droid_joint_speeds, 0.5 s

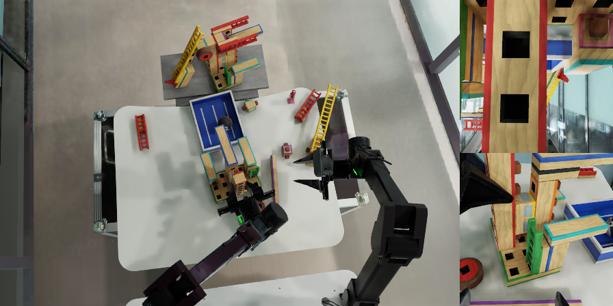R joints -13 116 73 -50 -72 -94, 378 -207 155, 16 93 -33, 98 -17 0, 53. L joints -58 124 81 -15 -56 128, 373 -32 127, 85 18 -49, -20 98 0, 31. Camera 150 25 1200, 29 -4 -96, -13 -99 0

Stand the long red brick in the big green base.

[0.00, 0.00, 0.00, 0.00, 0.00, 0.00, 0.43, 0.00, -0.04, 0.03, 0.08, -0.16, 0.01, 0.43]
